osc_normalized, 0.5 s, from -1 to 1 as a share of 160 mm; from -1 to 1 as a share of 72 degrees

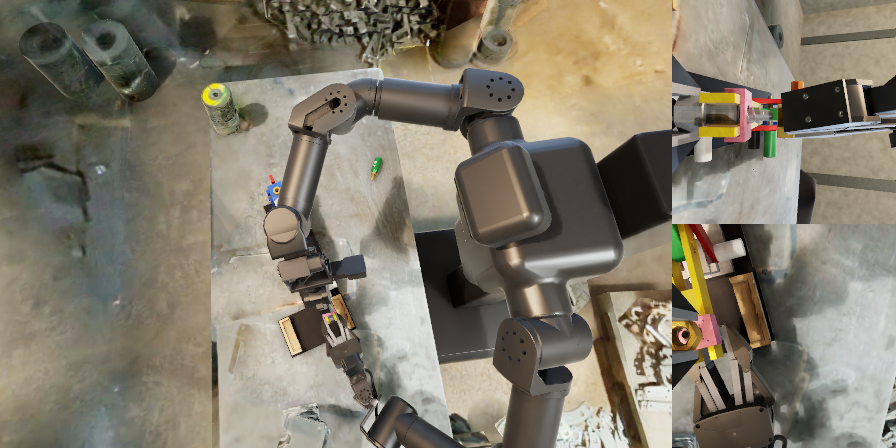R 373 78 178, -18 29 -94, -4 95 30, 22. L 364 110 93, 29 -94 -20, -96 -29 -1, 26. Camera 364 209 1220, -4 -31 -95, -99 12 0

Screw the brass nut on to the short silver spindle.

[0.002, 0.007, -0.001, 0.032, -0.133, 0.430, 1.00, 0.000, 0.000, 0.000, 0.000, 0.000, 0.000, 1.00]
